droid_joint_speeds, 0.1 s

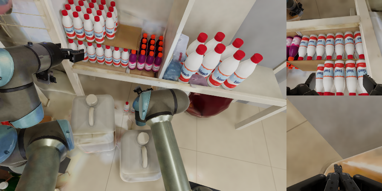R joints 117 -1 77 -214 -117 -212, 663 -25 120, 79 -10 -61, 42 -63 65, 0. L joints -61 -35 -152 -32 65 17, 376 309 713, 82 -1 -57, -1 100 -3, 88. Camera -6 -8 1201, 49 0 -87, 25 -96 14

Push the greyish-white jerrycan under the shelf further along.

[-0.07, -0.02, 0.06, -0.06, 0.06, -0.06, 0.99, 0.00, 0.00, 0.00, 0.00, 0.00, 0.00, 0.00]
